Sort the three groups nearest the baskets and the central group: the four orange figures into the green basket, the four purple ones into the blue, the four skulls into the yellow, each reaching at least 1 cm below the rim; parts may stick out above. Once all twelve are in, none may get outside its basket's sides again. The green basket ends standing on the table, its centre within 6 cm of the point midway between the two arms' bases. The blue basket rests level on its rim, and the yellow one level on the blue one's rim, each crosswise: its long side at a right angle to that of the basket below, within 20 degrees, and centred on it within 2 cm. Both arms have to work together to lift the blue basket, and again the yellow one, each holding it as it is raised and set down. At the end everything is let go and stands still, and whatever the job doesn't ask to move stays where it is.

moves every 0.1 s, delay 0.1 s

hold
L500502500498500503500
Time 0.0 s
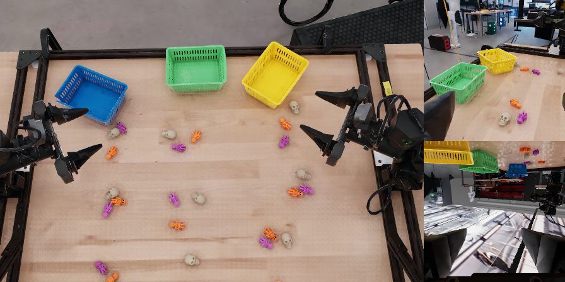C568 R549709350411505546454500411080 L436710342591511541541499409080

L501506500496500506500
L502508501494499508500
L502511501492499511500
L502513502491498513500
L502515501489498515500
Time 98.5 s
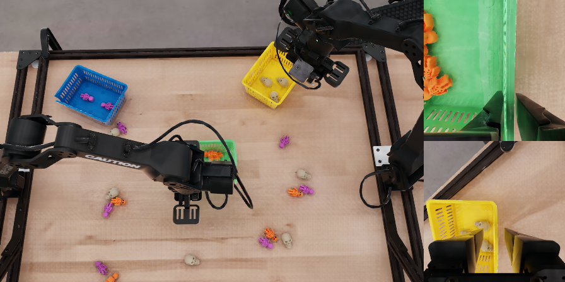C568 R555739390490599508580513441029 L486746318507599514499514401005

L501500495
L500500497
hold
hold
hold
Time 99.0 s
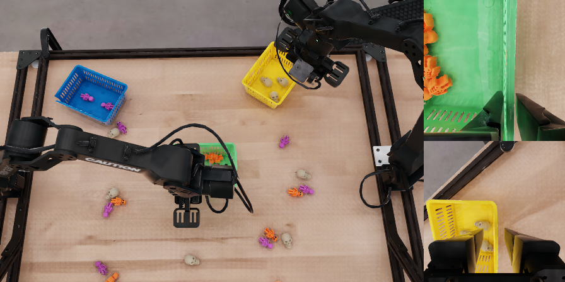C568 R555739390490599508580513441029 L486746316507599514499514401005

R499505501
R498509500
R500508500
R500507500
R499507501
R499508500
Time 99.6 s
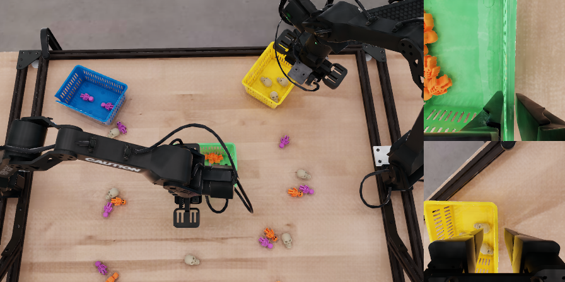C568 R555742390490599509579513441029 L486746316506599514499514401005

R500505500
R500505500
R500505500
R500506500
R500506500
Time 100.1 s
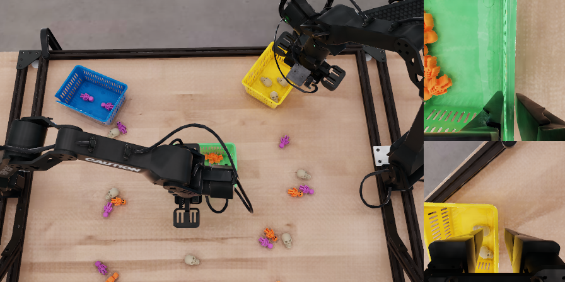C568 R555745390490599509579513441029 L486746316506599514499514401005

R499506499
R500503500
hold
hold
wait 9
R500500500500500500471 L500500500500500500538
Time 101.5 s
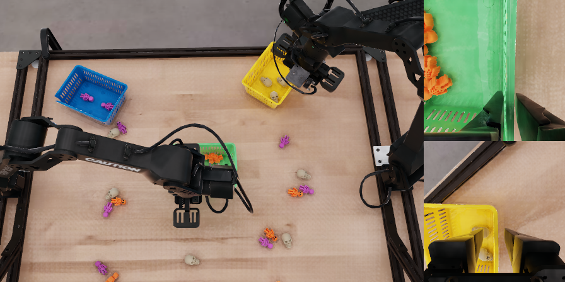C568 R554746390490599508579513441029 L486746316506599514499514401005

R499500500500500500471 L500500501500500499538
R500500500500500500483 L500500500500500499529
R500500500500500500495 L501499500500500500510
R500501499499500499495 L501498501
R500500500500500500495
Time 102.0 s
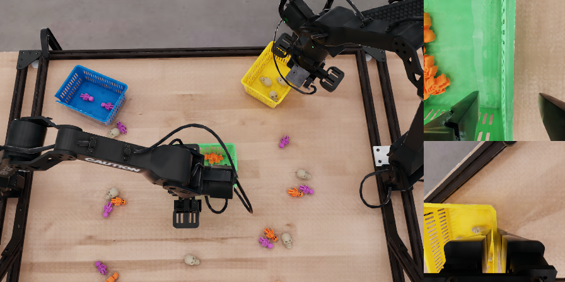C568 R554746390490599508579513441005 L486746316506599513499513401041

hold
hold
R498500495499508500495 L498495502
R495501489499516500495 L497490502
R493500488500518500495 L496487503
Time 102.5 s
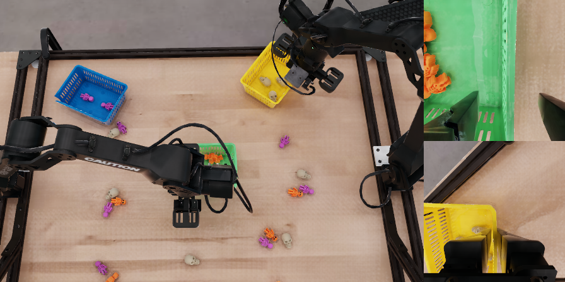C568 R553746389490599509576513436005 L485745316506599513499514401042

R494500488500517500496 L496486504
R494501489499514500496 L495488504500494497500
R492500489500513501496 L495490505500487494500
R492500489500511501496 L494492505500483492500
R491500489500510500496 L494492505500483491500
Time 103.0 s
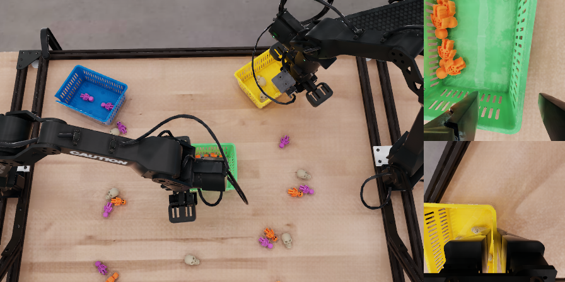C568 R550746384493599512556514418005 L483739318510598515511514402042

R490500490500509500496 L494492505500483492500
R490500490499509500496 L494492504499482492500
R490500491499509501496 L494492505499482491500
R490500491500508501496 L493492506500482491500
R490501491500508500496 L494493505500482492500
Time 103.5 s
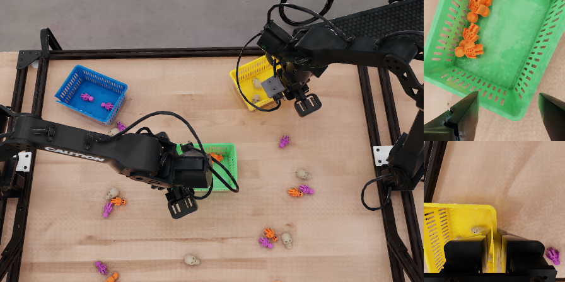C568 R545746379495599513542514410005 L480735320519596520542510410042

R490500490500508500496 L493493506500482492500
R490499490499507501496 L493493505499482492500
R489499491499507501496 L493493506499482491500
R489500491500507500496 L493494506500482492500
R488500490500506500496 L493493506500482492500
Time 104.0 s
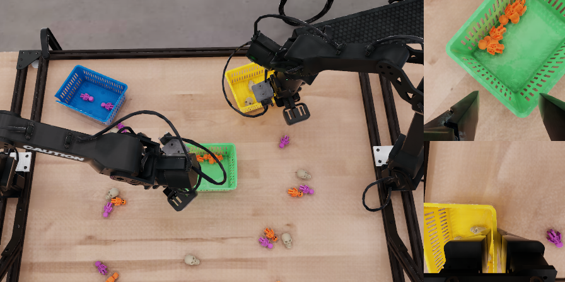C568 R541746374497599514530514406005 L476732323525593527569502427042

R489500491500506500496 L494492505500482491500
R489500491499506501496 L493494505499483491500
R489500491499506501496 L493494506499482491500
R489500492500506500496 L492493506500482492500
R489500491500506500496 L493493505500482492500
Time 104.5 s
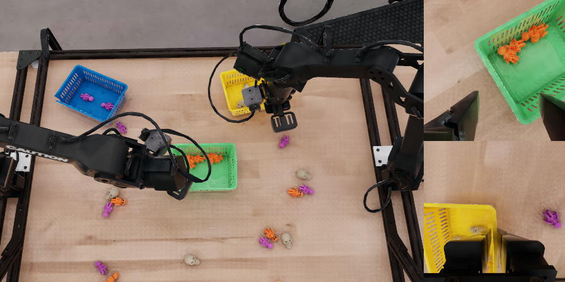C568 R535746370498599514520514403005 L473729326529589536587491452042

R489500491500505500496 L493494505500483492500
R493500495500503500496 L495496503500490495500
R493500495499503501496 L498498502500496498500
R493500494500503501496
R493500494500503500496
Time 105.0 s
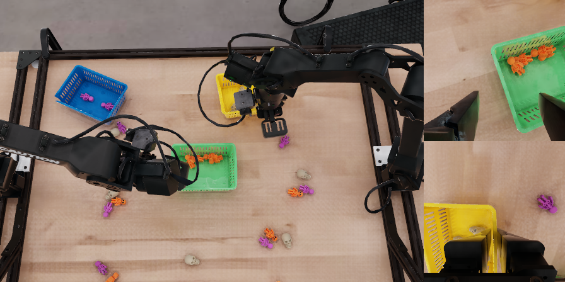C568 R531746367499599515513514402005 L471726327530586542594483469042

R493499494500503500496
R493499496500503501496
R493500495499503501496
R494500497
R495500496500502500496
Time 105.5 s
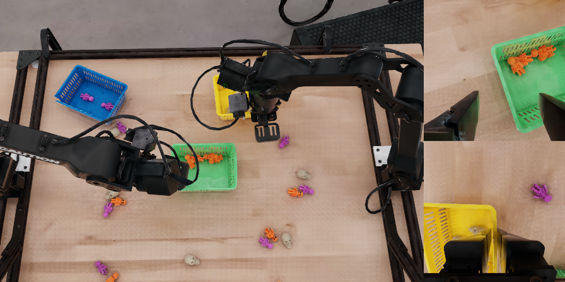C568 R528746364500599515507515401005 L471726328529586542594483469042

R495499497
R495499496500502500496
R495499497
R495500497499502501496
R496500497
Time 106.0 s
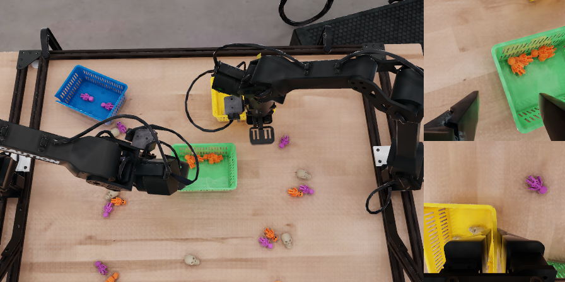C568 R526746363501599515504515401005 L471726328529586542594483469042

R497500497500501500496
R496500497500502500496
R495499496
R495499497
R495500497500502500496
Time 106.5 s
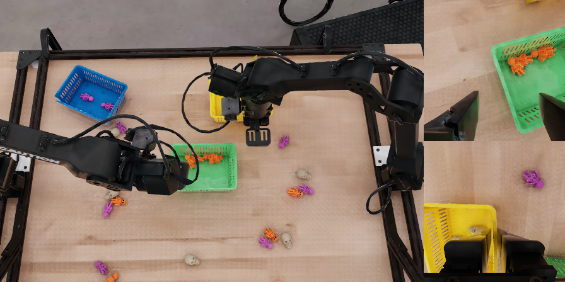C568 R525746362501599515501515401005 L471726328529586542594483469042

R496500496
R498499498
hold
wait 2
L498502503
L492506511
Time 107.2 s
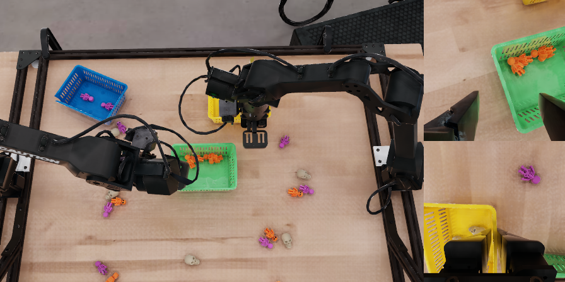C568 R523746361502599515499515401005 L470726328529586542594483469042

L484511522
L475516531499500501500
L467521535
L460524536
L456527533
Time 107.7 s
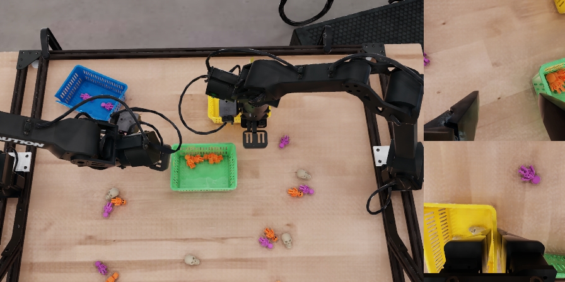C568 R523746361502599515499515401005 L459733341529587541594483469042

L455527529
L456526523501500501500
L462523517
L470518511
L482511506
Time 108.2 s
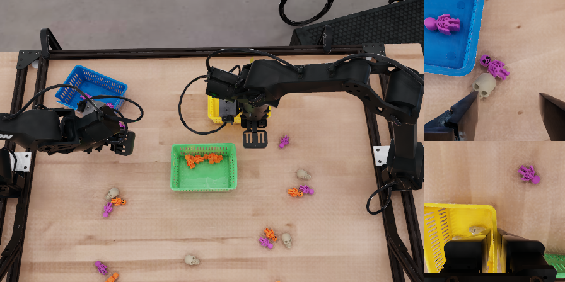C568 R523746361501599515499515401005 L438745352528587541594484469042

L493504502
hold
hold
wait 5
L501502501
L501505502501500500500
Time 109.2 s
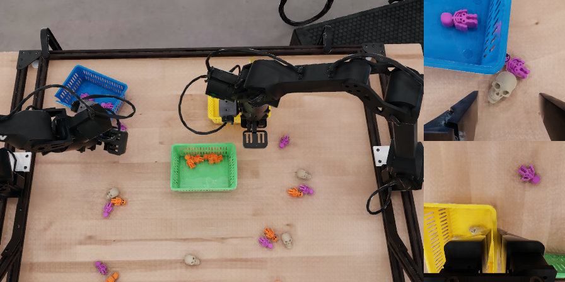C568 R523746361501599515499515401005 L435747353529586541594484469042

L502505503
L502505502
L502504503
L501504502
L501504502
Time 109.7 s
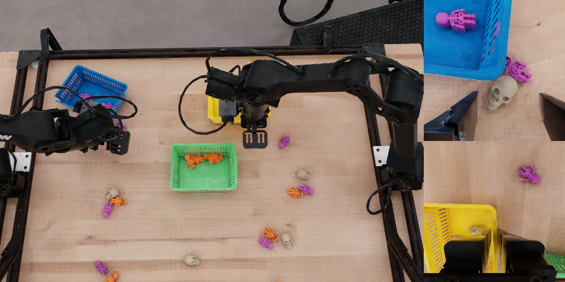C568 R523746361501599515499515401005 L436749355529586542594484469042

L501505502
L501505502
L502504502
L502503502
L501504502
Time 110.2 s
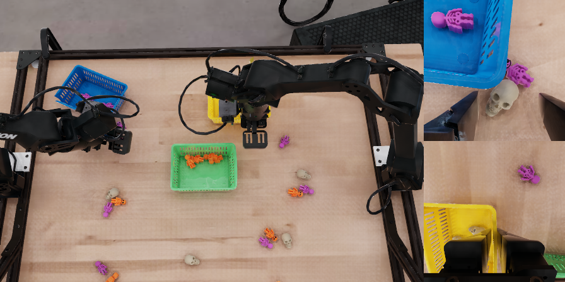C568 R523746360501599515499515401005 L436751355529586542594484469042

L501504502
L501505502
L501503502
hold
hold
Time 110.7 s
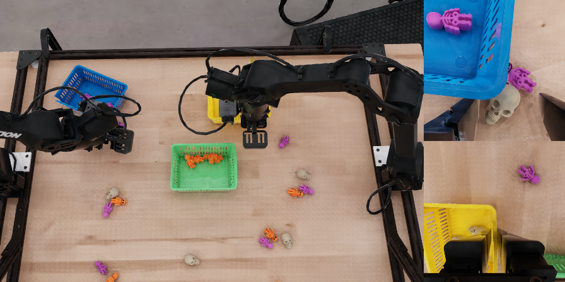C568 R523746360501599515499515401005 L437753356529586542594484469042

hold
hold
R500500500500500500526 L500500499500500500460
R499500500500500501526 L500499500500500499460
R500500500500500500520 L500500500500500499471
L499500500500500500477
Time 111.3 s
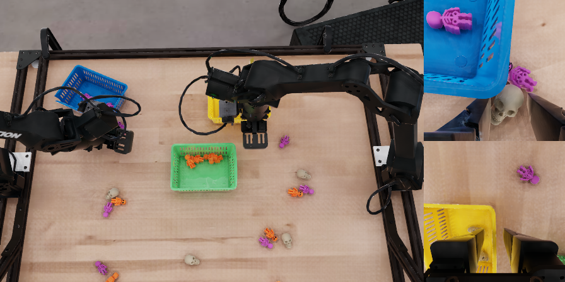C568 R523747360501599514499514401027 L437753356529586542594483469024

L501500500500500500477
L500500500500500500477
hold
R505490497 L505489501
R510480495 L510478502
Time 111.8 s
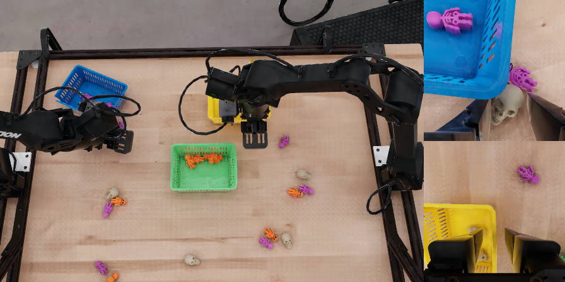C568 R524746360501599514499514401029 L437752356529586542594483469024

R514476492499493500500 L518471505
R516478491498486499500 L522472506
R519479489498483498500 L526472506
R521479488498483498500 L527475506
R523479488498483498500 L528476507
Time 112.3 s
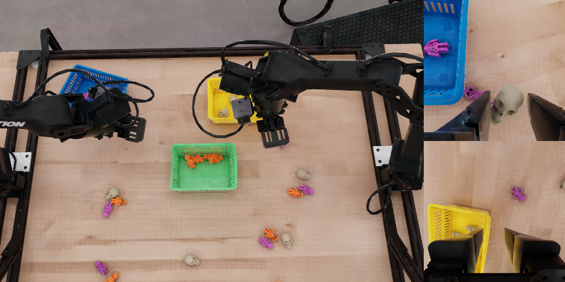C568 R531735356501599511517511402029 L447739359529586542594484469024

R524480487498483498500 L528476508
R525480486498483498500 L529477508
R526479486498483498500 L529477508
R516487491499490499500 L518486504
R505495497500497500500 L505496502
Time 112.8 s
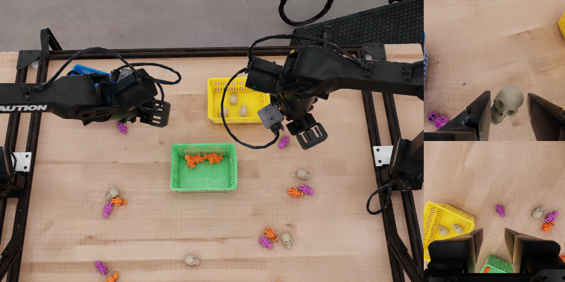C568 R543725350501600507545506411029 L461728363529586542594484469024

hold
hold
hold
hold
L503500500500501500490
L512498502500504500490
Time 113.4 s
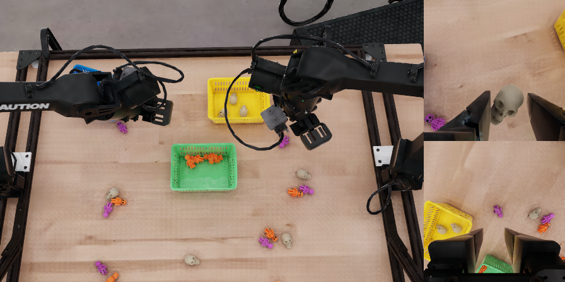C568 R544724349501600507545506411029 L462728363529586542594484469024

L524498504500506500490
L535498507500509501490
L544500509499512501490
L551503510499515502490
L555506512500516502490
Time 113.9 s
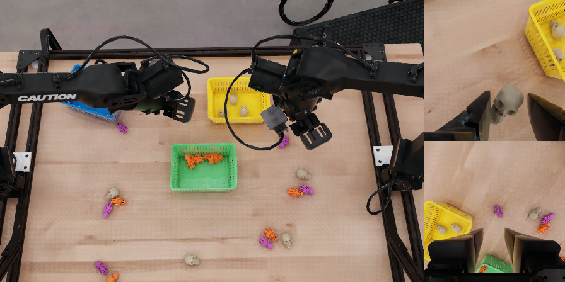C568 R544724349501600507545506411029 L477728366534587536588484456024

L556510513501517501490
L556514513501517500490
L553519514501517501490
L549519513501516500490
L542521511501515500490
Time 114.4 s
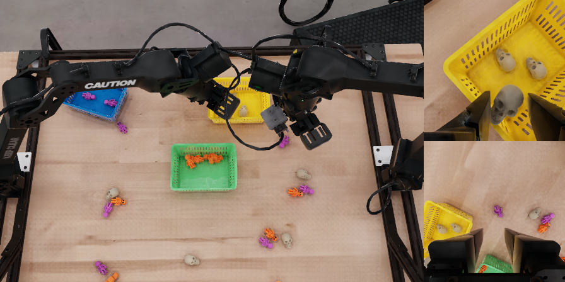C568 R544724349501600507545506411029 L505736372541588526572486432024

L535521510502513499490
L527520508502512500490
L520515505501509500490
L512508504501505499490
L505503501
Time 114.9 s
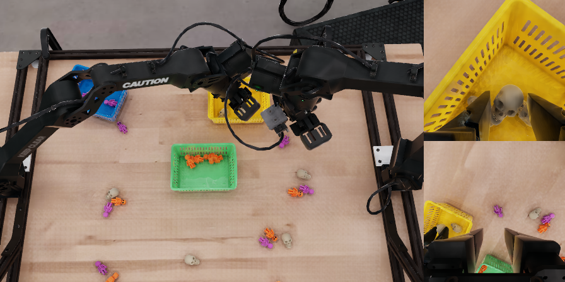C568 R544724349501600507545506411029 L519746376546587519557488419024

hold
hold
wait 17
L500500500500500500516
L499501500500500500516
L500500500500500500513
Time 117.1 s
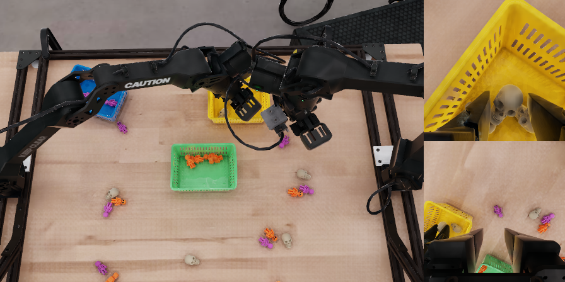C568 R544724349501600507545506411029 L519747377546587518556487418030

hold
hold
hold
hold
L494490498
L488480496
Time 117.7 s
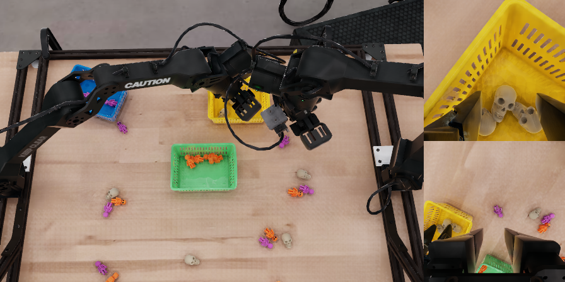C568 R544724349501600507545506411029 L519746377546587518556487418038

L485469494501500497500
L484465494502500495500
L490478497501500496500
L497493499
hold
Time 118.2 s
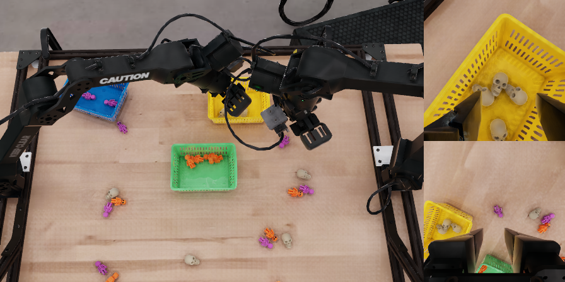C568 R544724349501600507545506411029 L514734374550584520555486418038

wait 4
L499501499500499501500
L493503500497496501500
L486502501494492501500
L478505501492487503500
L472504501490484503500
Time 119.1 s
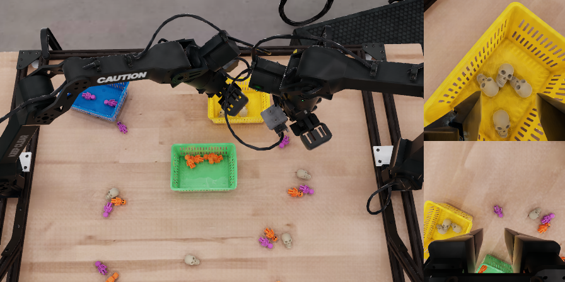C568 R544724349501600507545506411029 L510735374547586519561483423038

L466506498488481504500
L461507497486477505500
L456507496486475505500
L452509495485473505500
L449509494486471506500
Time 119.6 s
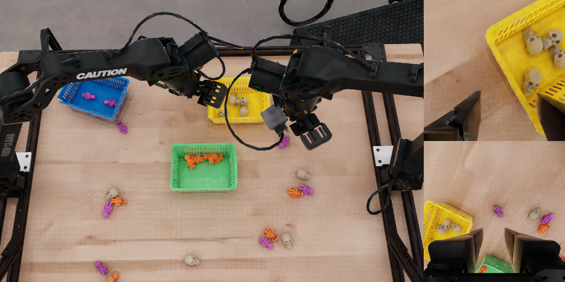C568 R544724349501600507545506411029 L491738373534593515587476456038

L448508491487470507500
L448508489487470507500
L448508487488470507500
L449509487489470507500
L451508486491472507500
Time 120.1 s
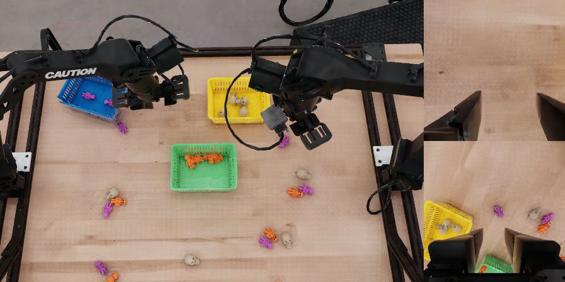C568 R544724349501600507545506411029 L465741368516598508598484510038

L455506487493474507500
L459506487494476506500
L465505488495479505500
L472504490496483505500
L480502492497488504500
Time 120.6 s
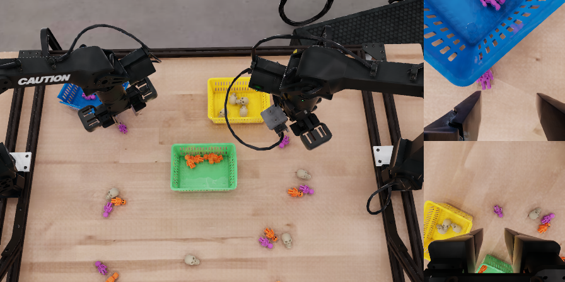C568 R544724349501600507545506411029 L444744361503600501586497551038

L489501495498493502500
L495500499500497501500
hold
hold
hold
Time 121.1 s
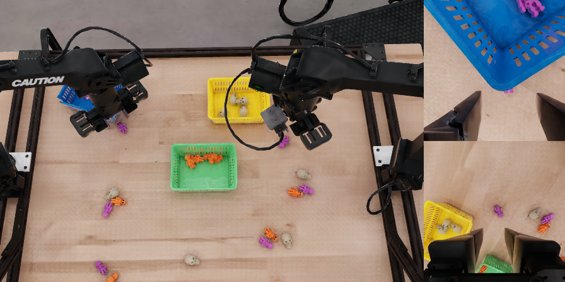C568 R544724349501600507545506411029 L440744359500600499581501558038

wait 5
L500505500
L501508499
L501508500
L500508500
L500508500
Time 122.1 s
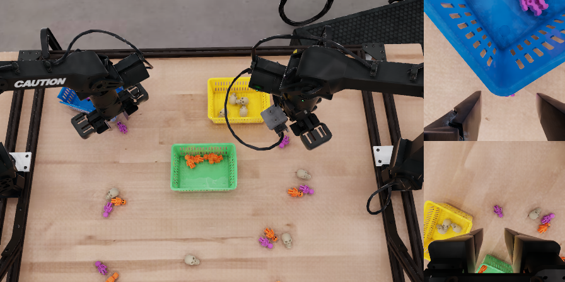C568 R544724349501600507545506411029 L440746359500600499581500558038

L500508501
L499507500
L500506500
L500505500
L500505501
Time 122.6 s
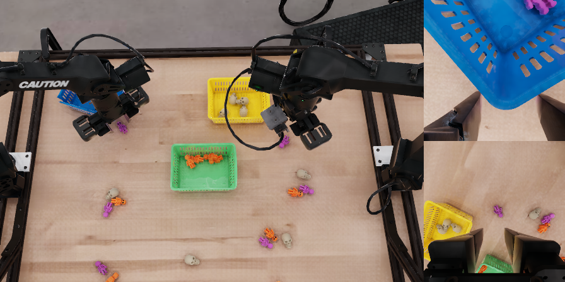C568 R544724349501600507545506411029 L440750359500600499581500558038

L500505501
L500505501
L500504500
L500505500
L500505500
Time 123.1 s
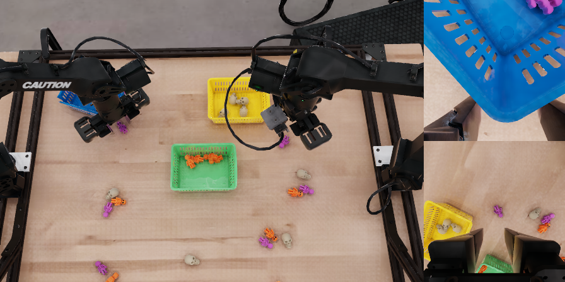C568 R544724349501600507545506411029 L440752359500600499581500558038

L500505500
L500505501
L500506500
L500505500
L500502500
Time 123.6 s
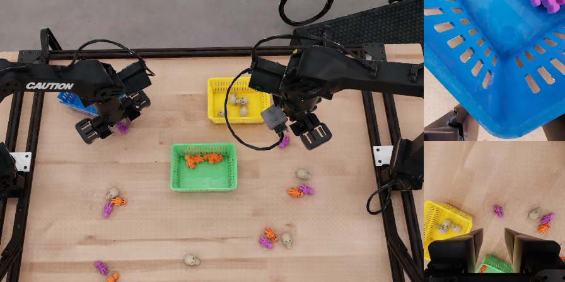C568 R544724349501600507545506411029 L440754359500600499581500558038

hold
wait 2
L500500501506500504494
L501500502512500508494
L501499502515500511500
L501499502515499511500
